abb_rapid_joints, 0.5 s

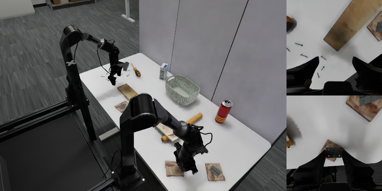R joints -29 93 -42 5 44 -24, 216 -409 49, 0 7 -100, -15 -99 -7, 45. L joints -3 92 -49 0 49 49, 269 287 78, 1 0 -100, -75 -66 0, 99. Camera -171 -643 840, 43 61 -67, 82 -58 1
T_ROB_R: MoveAbsJ [-29.0,92.6,-41.8,5.0,44.4,-24.3], vmax, fine, tool0;
T_ROB_R: g_MoveTo 45.5;
T_ROB_L: MoveAbsJ [-3.2,92.3,-49.3,-0.5,49.0,49.2], vmax, fine, tool0;
T_ROB_L: g_MoveTo 99.3;

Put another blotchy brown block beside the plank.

T_ROB_R: MoveAbsJ [-22.7,85.5,-32.1,-2.6,35.8,9.8], vmax, fine, tool0;
T_ROB_R: g_MoveTo 40.2;
T_ROB_L: g_MoveTo 99.5;
